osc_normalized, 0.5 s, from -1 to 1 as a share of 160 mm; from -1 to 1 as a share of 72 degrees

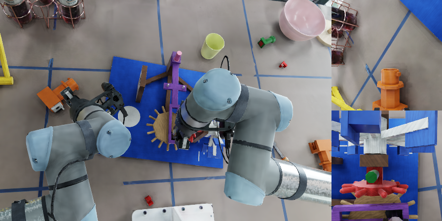R 332 2 147, 0 0 -100, -99 16 0, 23. L 455 310 89, 58 40 -71, -52 -49 -70, 36. Camera 152 199 850, 32 -22 -92, -8 -98 20

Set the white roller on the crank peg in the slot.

[0.000, 0.000, -0.017, 0.000, 0.000, 0.000, 0.99, 0.000, 0.000, 0.000, 0.000, 0.000, 0.000, 0.17]
